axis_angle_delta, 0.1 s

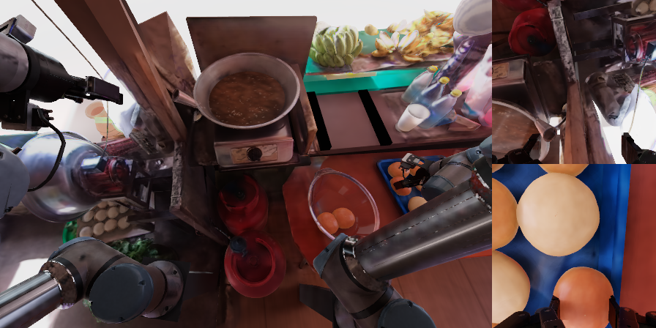R 443 -537 41, 16 6 -98, -33 94 0, 51. L 374 371 513, 49 1 -87, -1 100 1, 88. Camera 73 2 843, 45 9 -89, 11 -99 -5

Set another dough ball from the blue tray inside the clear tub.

right position: 0.1 -0.7 0.1; gripper: 5.2
left gripper: 8.8
